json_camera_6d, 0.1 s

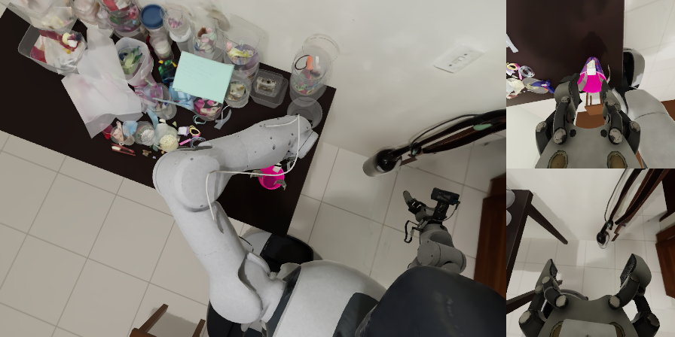R 602 97 957, 22 -67 71, 96 27 -4, 121. L 108 -42 936, 0 16 99, 81 57 -9, 35. Camera 1151, 0 -17 -99
{"right": {"position": [0.602, 0.097, 0.957], "rotation": [0.168, -0.690, -0.704, 0.961, 0.275, -0.040], "gripper": 0.121}, "left": {"position": [0.108, -0.042, 0.936], "rotation": [0.580, -0.805, 0.130, 0.815, 0.572, -0.094], "gripper": 0.035}}

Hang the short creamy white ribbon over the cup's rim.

{"done": true}
